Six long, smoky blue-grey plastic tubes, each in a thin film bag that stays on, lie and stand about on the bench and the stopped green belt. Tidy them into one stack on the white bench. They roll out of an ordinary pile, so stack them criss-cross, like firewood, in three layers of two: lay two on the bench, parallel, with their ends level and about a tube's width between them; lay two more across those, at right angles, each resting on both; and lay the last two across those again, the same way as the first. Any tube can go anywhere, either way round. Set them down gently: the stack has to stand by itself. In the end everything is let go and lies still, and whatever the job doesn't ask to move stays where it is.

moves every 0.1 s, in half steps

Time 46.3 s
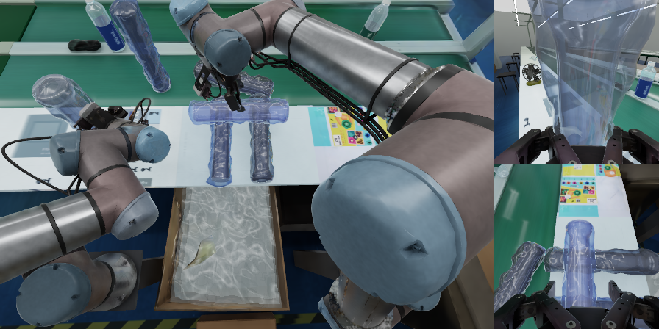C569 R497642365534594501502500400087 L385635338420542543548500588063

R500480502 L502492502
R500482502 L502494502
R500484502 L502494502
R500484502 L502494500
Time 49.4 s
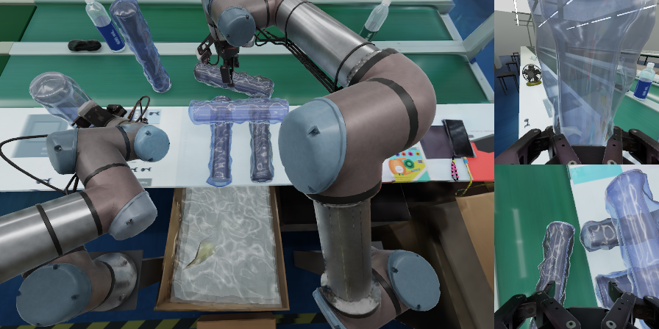C569 R489655401511599499479501402087 L386633338421542543548500588063

R495598654504528530500
R497574613502520522500
R500552573503514514500
R500530541502506508500
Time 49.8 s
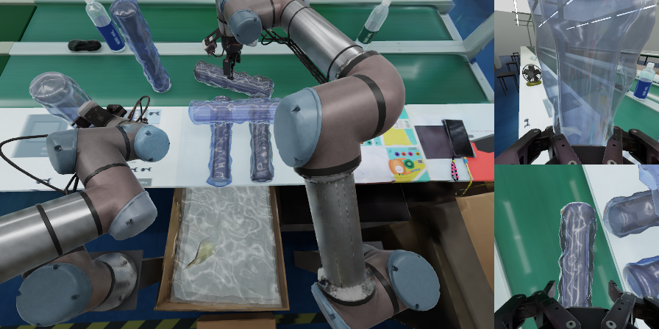C569 R488664416501600500470500405087 L386633338421542543548500588063

R499518518
R500512508
R501508504
R500506500
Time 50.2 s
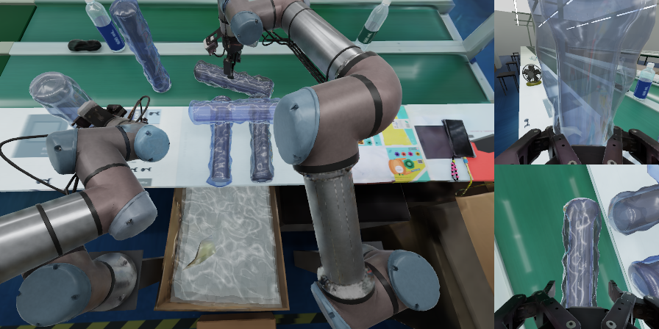C569 R488665418500600500470500405087 L386633338421542543548500588063

R500504500
hold
L502500498500496498490
L509504492499490486490
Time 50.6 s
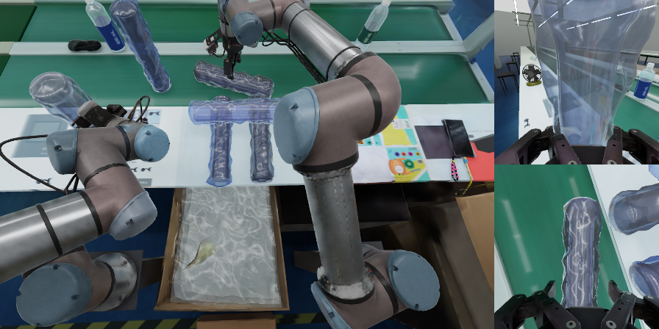C569 R488666418500600500470500405087 L386633338420543543548500588063

L521510484497480472490
L543516478495470452490
L568518473493462434490
L601516473492456416490
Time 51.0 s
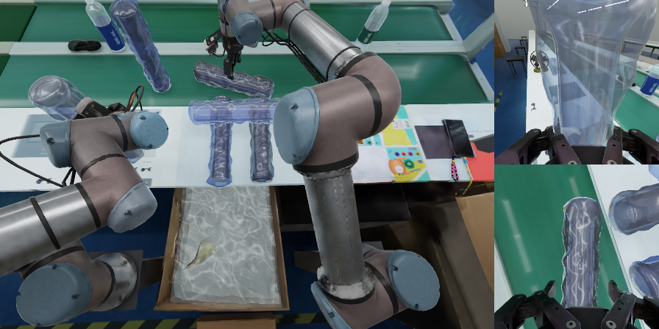C569 R488666418500600500470500405087 L390635335425557533537494593063

L632504475492456404490
L660488484490458396490
L680466492491462392490
L686446501492470394490
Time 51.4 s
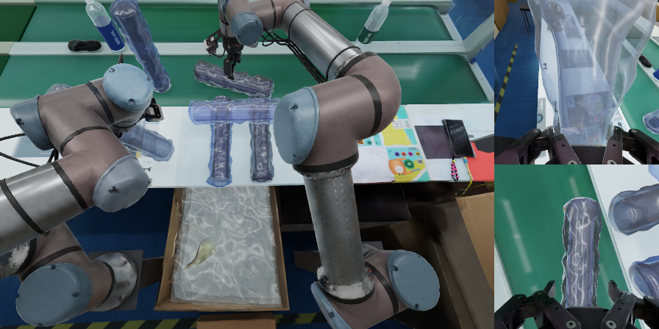C569 R488666418500600500470500405087 L407635333450584519515487598063

L678430507494478403490
L655424511496484417490
L620434510498490437490
L579450507500494459490
